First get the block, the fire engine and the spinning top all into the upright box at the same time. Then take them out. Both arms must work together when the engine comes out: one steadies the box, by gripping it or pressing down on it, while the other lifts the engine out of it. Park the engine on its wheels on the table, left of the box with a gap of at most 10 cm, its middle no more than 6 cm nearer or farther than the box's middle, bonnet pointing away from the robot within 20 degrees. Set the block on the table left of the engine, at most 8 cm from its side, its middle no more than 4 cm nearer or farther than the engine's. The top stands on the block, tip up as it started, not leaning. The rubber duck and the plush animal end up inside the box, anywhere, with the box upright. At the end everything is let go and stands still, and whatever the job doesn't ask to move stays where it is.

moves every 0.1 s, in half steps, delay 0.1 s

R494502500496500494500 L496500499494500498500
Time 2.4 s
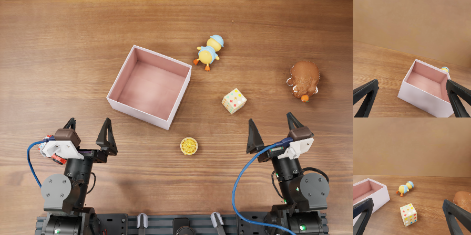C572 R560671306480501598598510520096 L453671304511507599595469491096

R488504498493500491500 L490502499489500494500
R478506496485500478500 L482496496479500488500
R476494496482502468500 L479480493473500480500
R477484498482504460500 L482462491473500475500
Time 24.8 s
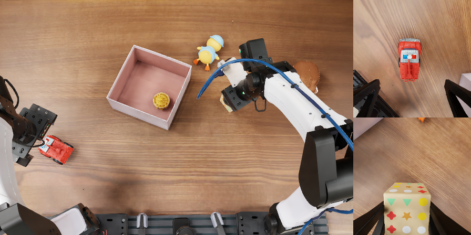C572 R544705333484596521583502555049 L417688297497600507542495590091

R442412539516546503490 L505520491
R446416540515546505490 L505520491495500496500
R444420539514548507490 L505520491495500496500
R444426538513550507490 L505520491
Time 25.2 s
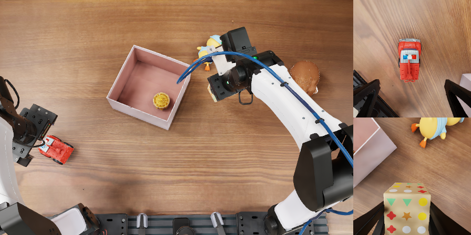C572 R534693337486595528592502538049 L417688297498600506542495590091

R445436536511546506490 L505518491
R443440535510546508490 L505518491
R443440535510548508490 L505520491
R448442534512544508490 L505520491
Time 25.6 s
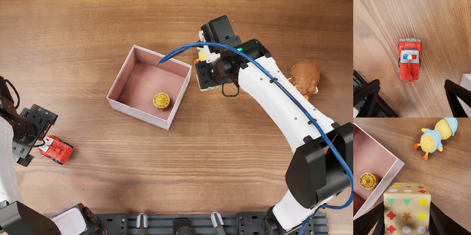C572 R524685341488594533598505520049 L417689297498600506542495590091

R443440535515546512490 L505520491
R441438534515548512490 L505518491
R447444530513544511490 L505518491
R442444532514546514490 L505520491
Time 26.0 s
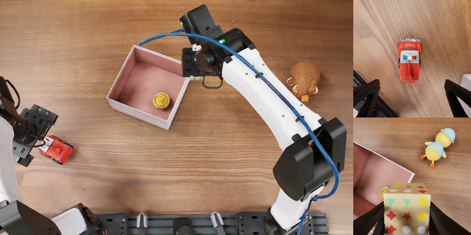C572 R514678345489592539599511503049 L417689297498600506542495590091

R439444534514550515490 L505520491
R449452531514542514490 L505520491
R443476529509544512490 L505518491
R443496529504548508490 L505518491
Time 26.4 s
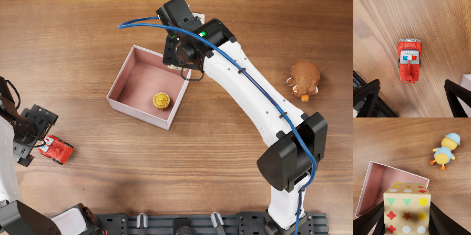C572 R506673348490590542598517487049 L417689297498600506542495590091

R451502530504542506490 L505518491
R465518520503534503490 L505520491
R482518515504526499490 L505518491
R488516515503522497490 L505518491
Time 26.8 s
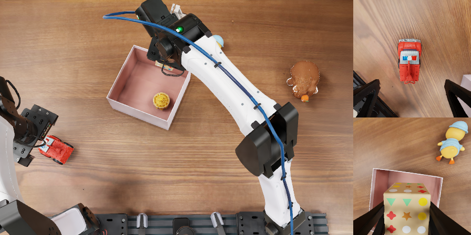C572 R498679351495591540594518470049 L417689297498600506542495590091

R488516511503516497490 L505518491
R486512510503514497490 L505518491
R489506507506510496490 L505518491
R491502507506508496490 L505518491
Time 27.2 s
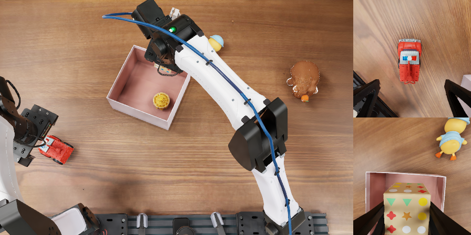C572 R498683352498593537592516465049 L417690297498600506542495590091

R494502506506506496490 L505518491
R494504506506506496490 L505512491
R494506504506506496490 L503506497
R494504504506504496490
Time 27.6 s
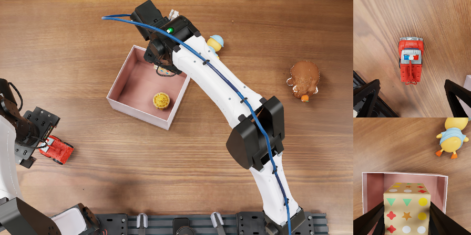C572 R497685352499593536592515463049 L417692296498600505542496591091

R496502505506504494490
R497504503506504494490
R497502503506504494490
R497502503506504494490
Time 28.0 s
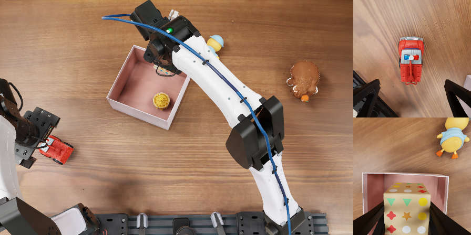C572 R497685352499593537592516463049 L417692296498600505542496591091

R497502501505504493490
R497502501505504493490
R497502501505504493490
R497500501506504496490
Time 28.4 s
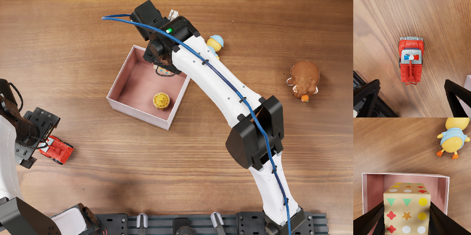C572 R497686352499593536592515463049 L417692296498600505542497591091

R497496503506504496490
R497496501506504496490
R497496501506504496490
R497496501506504496490
R497496501506504496490
R497496501506504496490
R497496501506504496490
